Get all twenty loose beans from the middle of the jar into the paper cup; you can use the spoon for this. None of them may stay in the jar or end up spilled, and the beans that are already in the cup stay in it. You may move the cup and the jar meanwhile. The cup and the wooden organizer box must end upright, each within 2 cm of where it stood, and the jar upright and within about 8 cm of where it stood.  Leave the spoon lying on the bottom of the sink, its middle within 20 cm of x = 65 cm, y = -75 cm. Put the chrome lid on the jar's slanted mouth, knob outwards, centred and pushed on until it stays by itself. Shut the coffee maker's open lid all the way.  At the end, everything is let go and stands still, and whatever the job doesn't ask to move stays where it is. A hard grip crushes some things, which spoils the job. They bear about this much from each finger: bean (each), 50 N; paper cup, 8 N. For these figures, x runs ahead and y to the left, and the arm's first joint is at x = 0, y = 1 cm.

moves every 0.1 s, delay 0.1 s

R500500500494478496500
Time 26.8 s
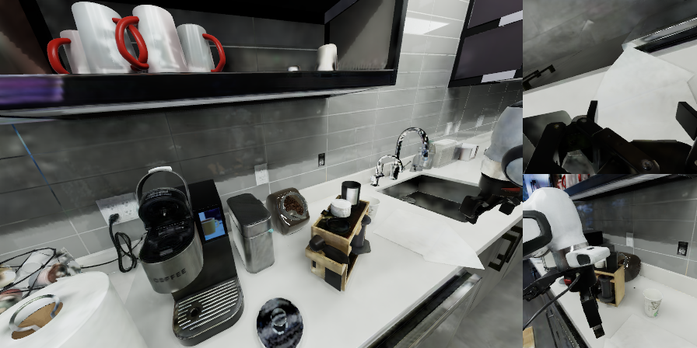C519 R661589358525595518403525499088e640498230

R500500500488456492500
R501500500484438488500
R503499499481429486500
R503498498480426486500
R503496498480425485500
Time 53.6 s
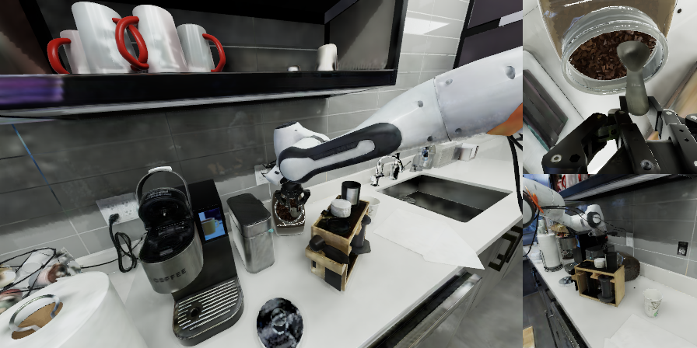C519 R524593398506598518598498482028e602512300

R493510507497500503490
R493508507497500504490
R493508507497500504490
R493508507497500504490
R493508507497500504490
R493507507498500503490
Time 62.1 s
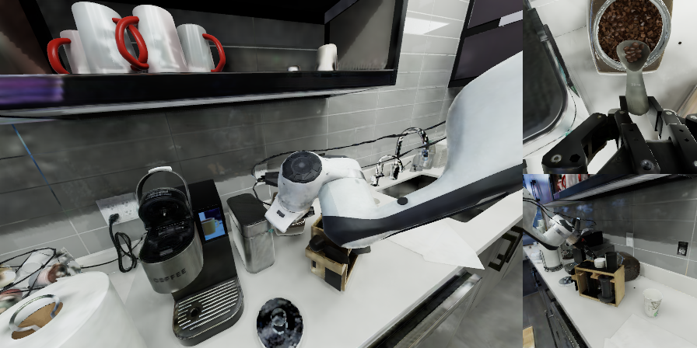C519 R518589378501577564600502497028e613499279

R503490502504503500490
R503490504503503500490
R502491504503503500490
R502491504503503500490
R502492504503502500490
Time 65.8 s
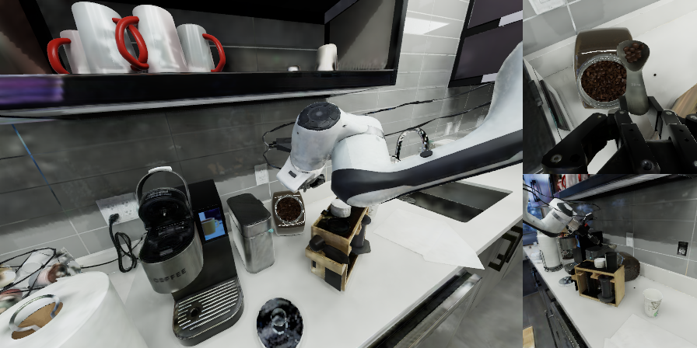C519 R531563389502573568600504492028e623495275

R546482512495501502490
R545491511495501502490
R546495510495501503490
R546498510495500503490
R533500504496499503490
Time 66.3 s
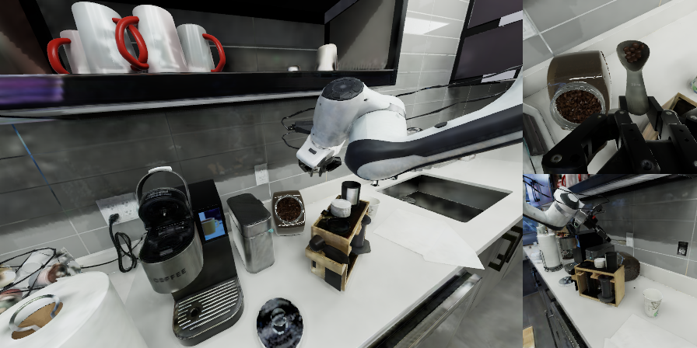C519 R548555398506574567599504488028e629494273

R532501504496498504490
R533502506496498505490
R538502509496499506490
R530502506497498505490
R531502506497498506490
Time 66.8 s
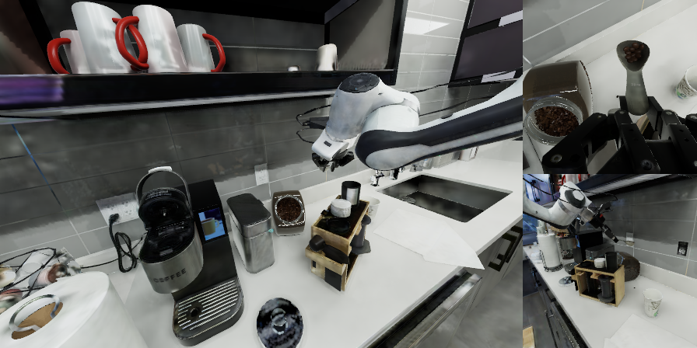C519 R561554405507576565599504484028e632494272

R532502507497498506490
R537501510497499506490
R529501506498498505490
R530502506497499506490
R531504506497500507490
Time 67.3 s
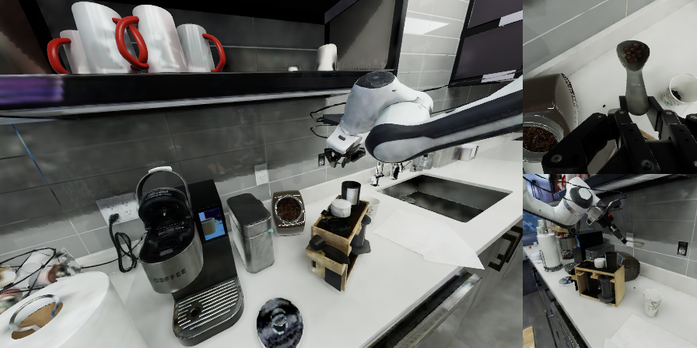C519 R574553412508577564598505482028e635494272

R536505508497500507490
R540510509496504510490
R541516507494507512490
R534517503494507512490
R527524499494509514490
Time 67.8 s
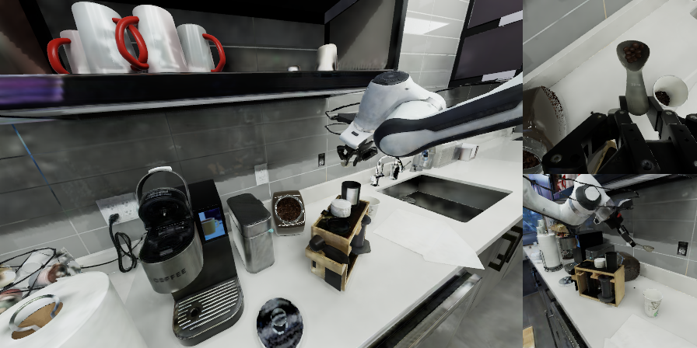C519 R589555417508580559596510473028e637494273

R522530496493512515490
R516537492492515517490
R513540489492518518490
R508539488492518518490
R506535489493517517490
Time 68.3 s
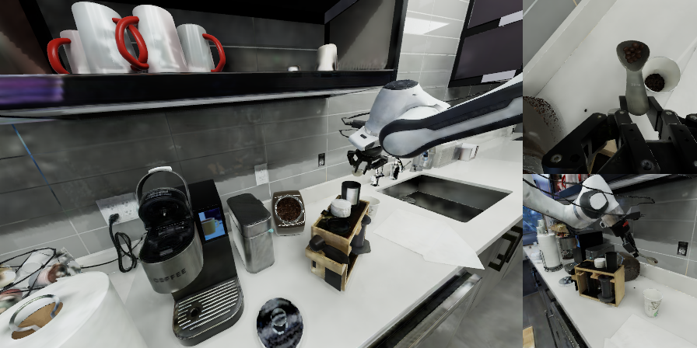C519 R598565416506587550587520456028e637494274

R504530490494515515490
R502520493497510512490
R501517494498508510490
R500514495498507510490
R500514495498507509490
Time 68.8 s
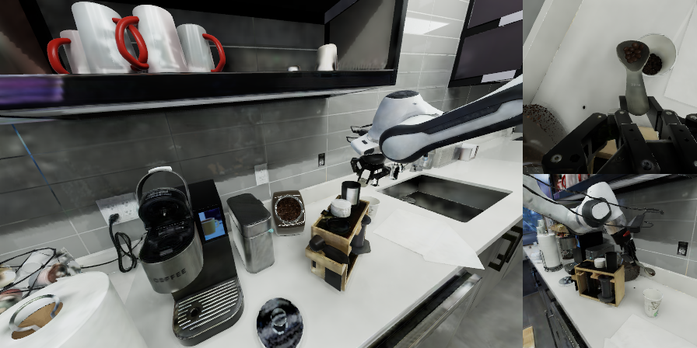C519 R600574413503590543577525442028e637494275

R500514496498507509490
R501514496499507509490
R500513496499507509490
R501513496499506508490
R500510496499505507490
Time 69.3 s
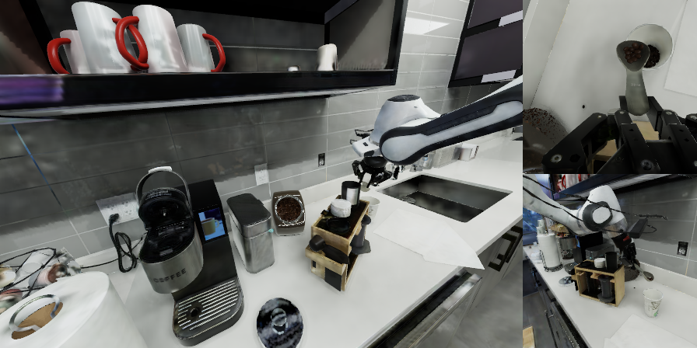C519 R601578412501592539571527435028e637494276

R499508497500503506490
R498505498500502506490
R498504499501502505490
R498503499501502505490
R499503499501501505490
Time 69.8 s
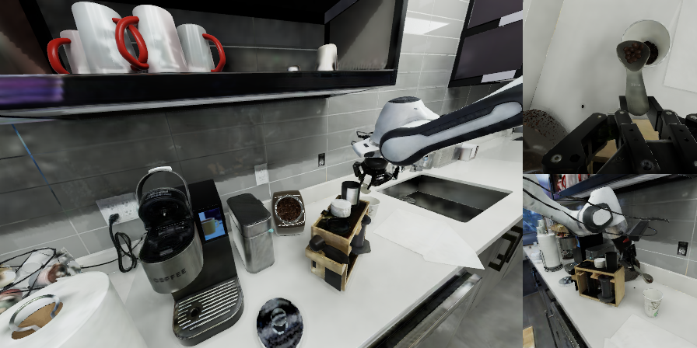C519 R602579411500592538569528433028e637494276

R499503498501501504490
R499502498
R498500497
R497499497
R497498497
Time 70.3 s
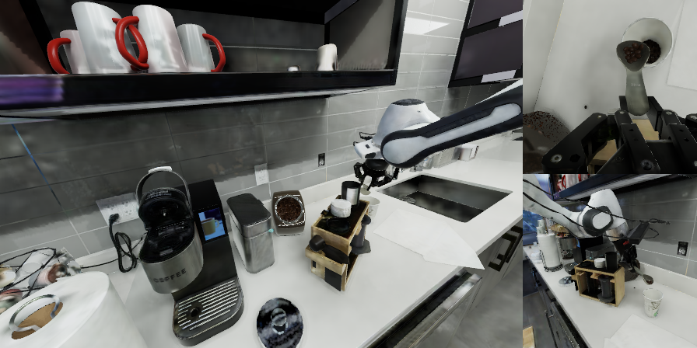C519 R602581412498592539567530432028e637494276

R498497497
R499498498
R501498498
R501499498
hold
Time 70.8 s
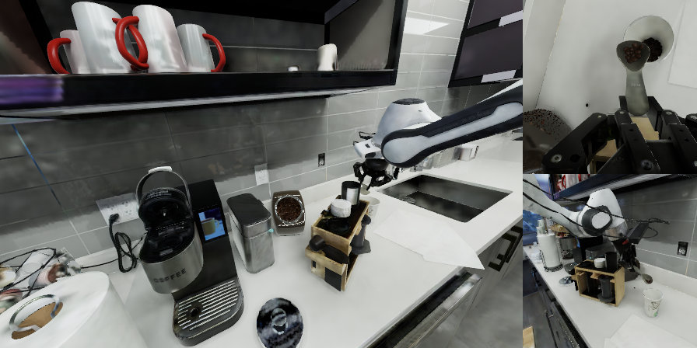C519 R601580411497592539567531432028e637494276

hold
hold
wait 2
R506502504496501507490
R511503507492502514490
R516504510490503519490
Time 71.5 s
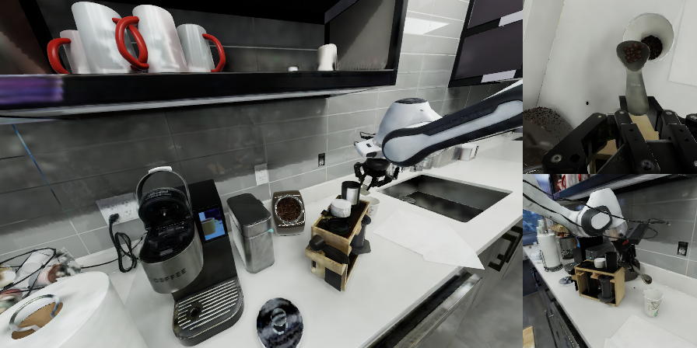C519 R601580411493592538565533432028e638494276

R517505513489504520490
R514504516488504520490
R511505518488504520490
R511502520488503519490
R513500521488503519490
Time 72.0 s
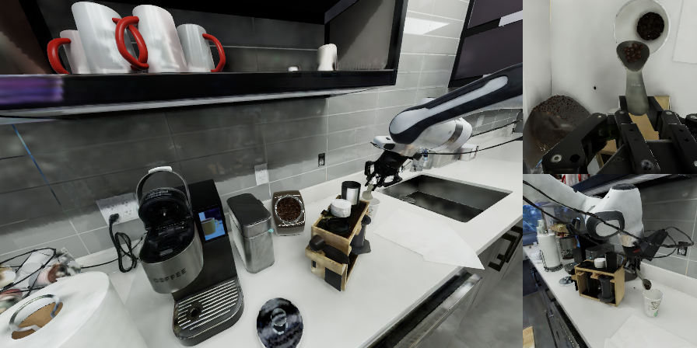C519 R607582412467591526551540424028e638495279

R514499521488503518490
R515499521488503518490
R516501521489503518490
R516503521489502518490
R516504521489502518490
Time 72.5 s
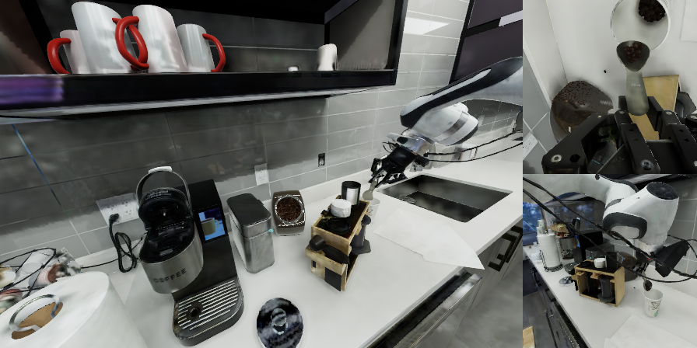C519 R613580415444581516535541416028e635498289

R516504520488502518490
R516505520488502517490
R517507519488501517490
R516508518489501517490
R516510517489501517490
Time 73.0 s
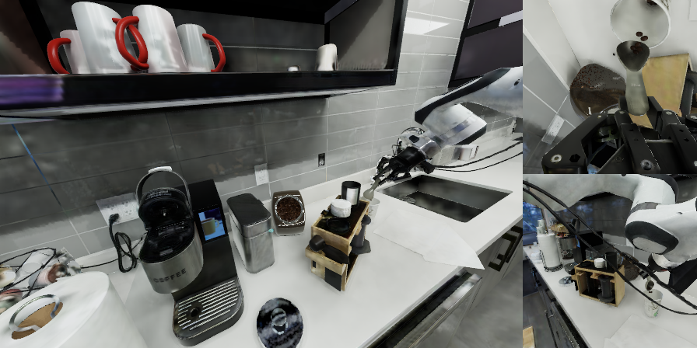C519 R619579418426567510521537410028e634504301

R515512516489501517490
R514513515488501517490
R510512512490500512490
R509512511490500511490
R507510510490500510490
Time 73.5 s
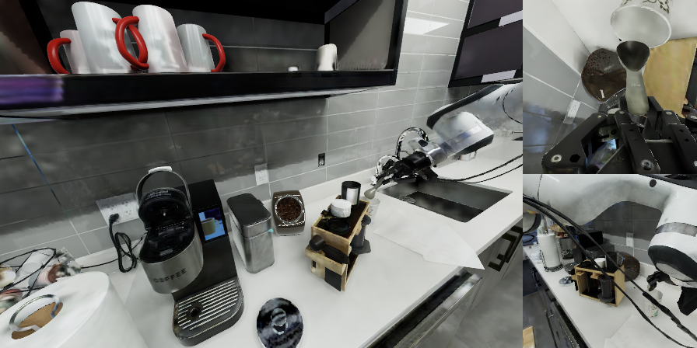C519 R624580421414551507512533406028e637511312

R506508509490500511490
R508509509490500511490
R509511508490500512490
R509512508489500512490
R507511507490500509490
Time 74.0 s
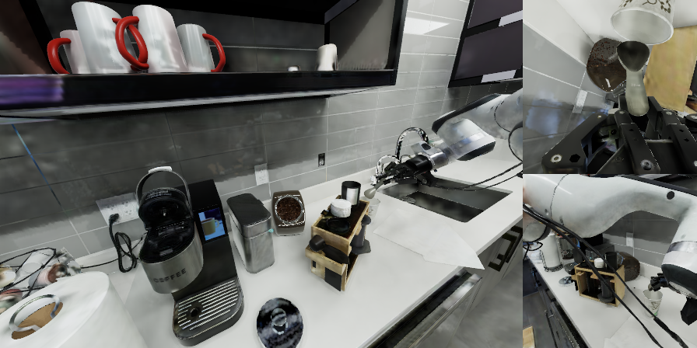C519 R627581423409540506506528404028e640516317

R504510506492499506490
R502508505494499504490
R500506504494499503490
R500505503494499502490
R500505502494499502490
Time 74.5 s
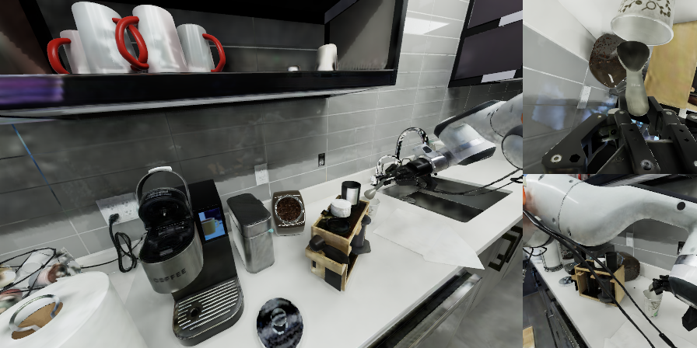C519 R628582424407536505504525403028e643519320

R501506502496499502490
R502506502497499501490
R501504501
hold
hold
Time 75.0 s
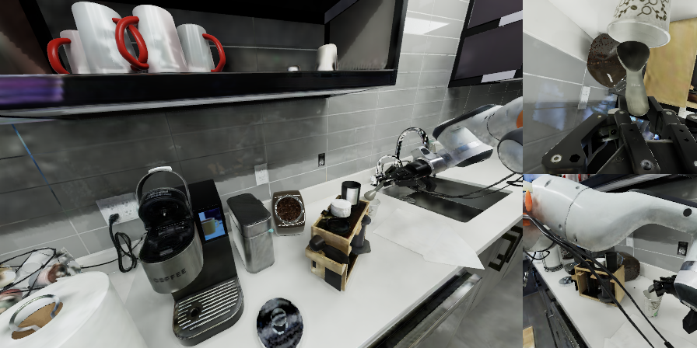C519 R628584425406534503505521402028e644522322

R499497500
R499498499
hold
hold
hold
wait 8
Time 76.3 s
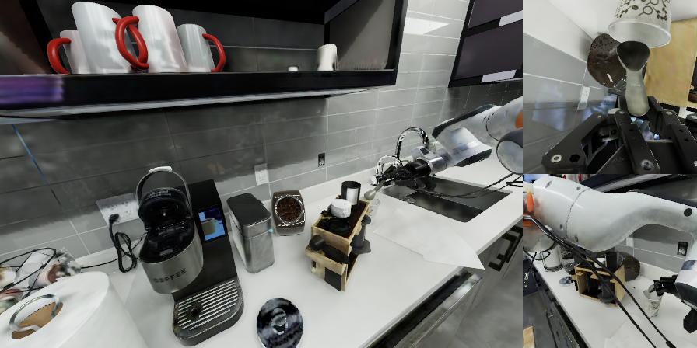C519 R628584425406534502505521402028e644522322

hold
hold
hold
hold
hold
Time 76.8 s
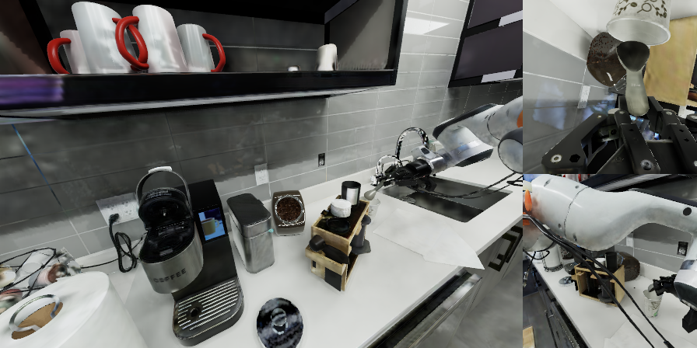C519 R628583424406534502505521402028e644521322

R501501501
R501501502
R501501502
R494492500505500492490
R486483498510500485490
R478474495513499479490
R472468489515498476490
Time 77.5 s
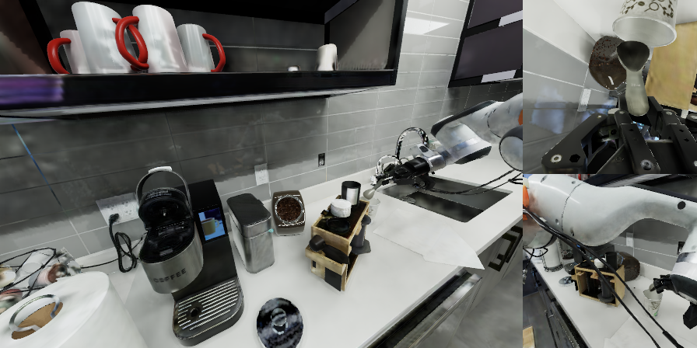C519 R626582426408540505506526403028e642518319

R472465486516498476490
R474467484516499476490
R477470484516499476490
R478472484516499476490
R477472485515499476490
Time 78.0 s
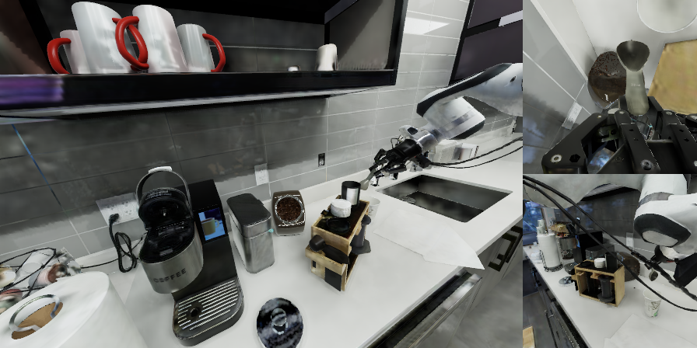C519 R615569424424564514518541411028e635504301

R476471485515499477490
R473471485515498477490
R470471485515497477490
R467474484515496477490
R464476483515495477490
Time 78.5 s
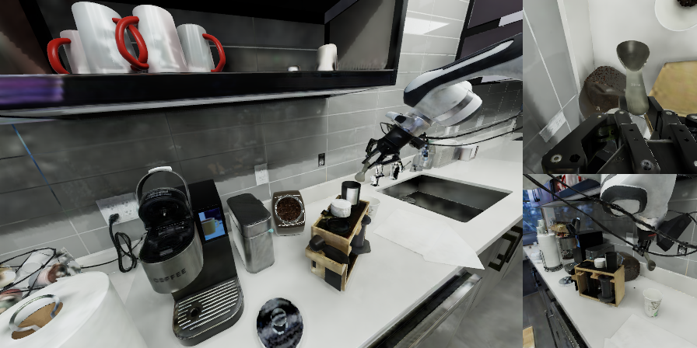C519 R605559420445579526536550421028e637496284

R462481482514494479490
R462485481513492480490
R472489486510494485490
R473493486508493486490
R472496487508493486490
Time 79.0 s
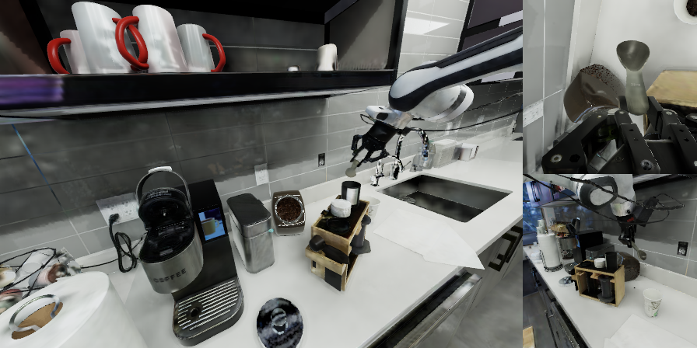C519 R589553412461586534556551435028e639494273

R472498488507493486490
R467498487508492486490
R464498486508491486490
R468497488508492487490
R467498487508492486490
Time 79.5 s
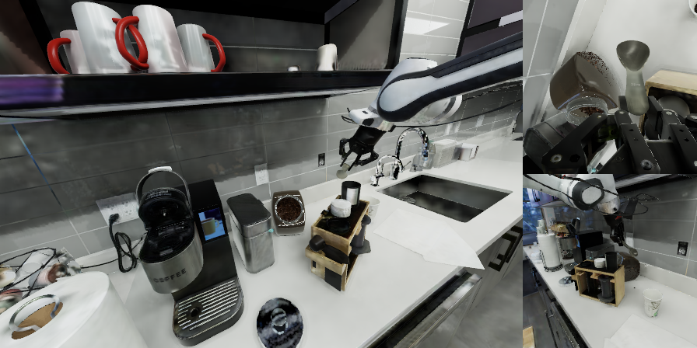C519 R576554405471589536573545448028e639493270

R466498487508492486490
R468498489508492487490
R465501489507492487490
R465503490507492487490
R465505492507492487490
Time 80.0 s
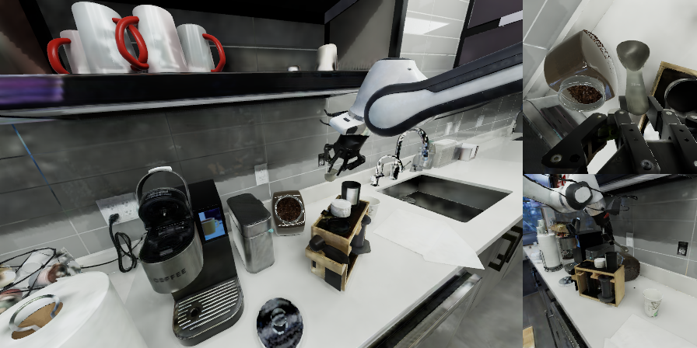C519 R561555397480590540586535464028e636493269

R463510494506492487490
R462515496505493488490
R465516499504494489490
R465519501503494489490
R464520503503495489490
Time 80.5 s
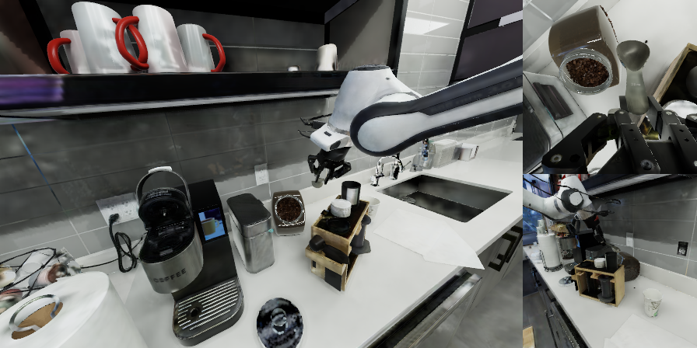C519 R547560389486590542595524479028e632493270

R468517507503496491490
R466519508502497491490
R465521508502497492490
R470518510502498493490
R468520509502498492490
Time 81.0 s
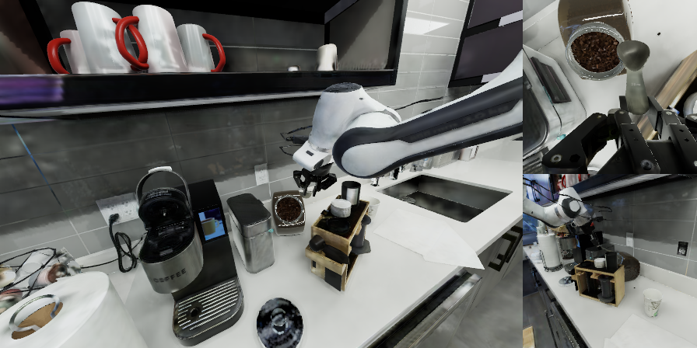C519 R535569384491590543598515489028e626495274

R466522509502497492490
R470518510501498493490
R469522515498497493490
R470525522494496493490
R477524532490496494490
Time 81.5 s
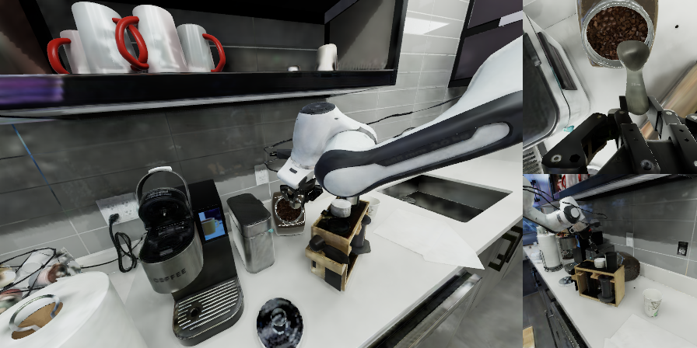C519 R525577381494591542600508497028e618497279

R481524539485495495490
R487521544482496497490
R491519547481496498490
R490519545483497499490
R488519539485497500490
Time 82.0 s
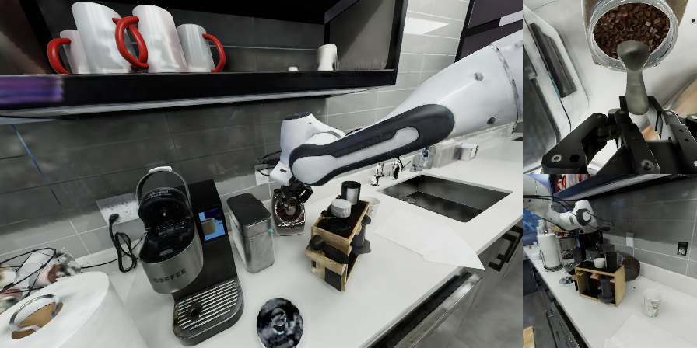C519 R521585390496597525600503503028e608504290

R487516530489498500490
R486516521492499500490
R487514516495500500490
R489513512496500500490
R493510510496501500490
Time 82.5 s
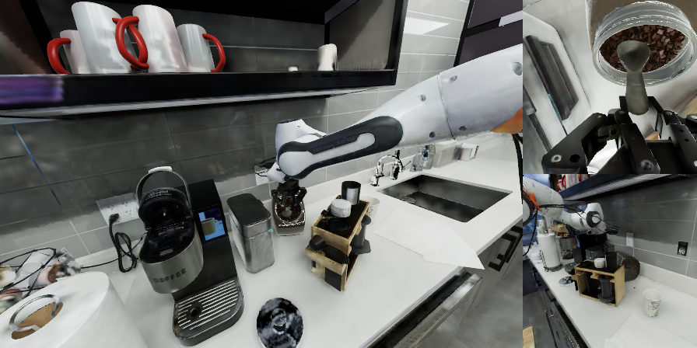C519 R518591397496599516600503506028e602511299

R495509510496501500490
R495509510497501501490
R495510510497501501490
R494512510497501501490
R494511510497501501490
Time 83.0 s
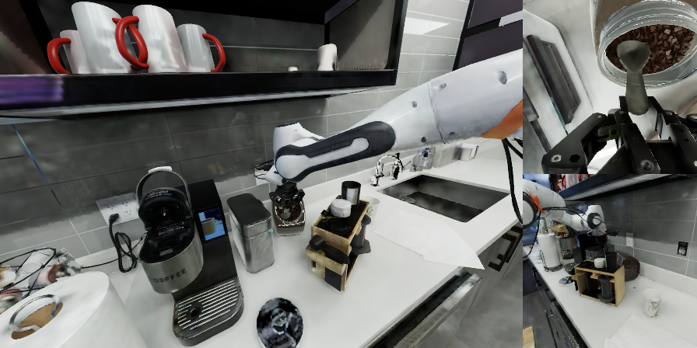C519 R517593397497599516600502506028e601513300

R495509510
R495507511
R496505510
R497504510
R497504510
